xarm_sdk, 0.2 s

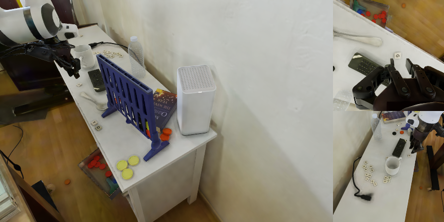R 428 228 64, 9 3 -100, -30 95 0, 34. Camera 184 -597 556, 50 52 -69, 70 -71 -3
arm.set_servo_cartesian([428.5, 228.1, 64.5, 179.8, 5.7, -162.5])
arm.set_gripper_position(326)

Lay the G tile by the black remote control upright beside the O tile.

arm.set_servo_cartesian([429.0, 229.3, 62.9, 179.7, 6.1, -162.2])
arm.set_gripper_position(328)
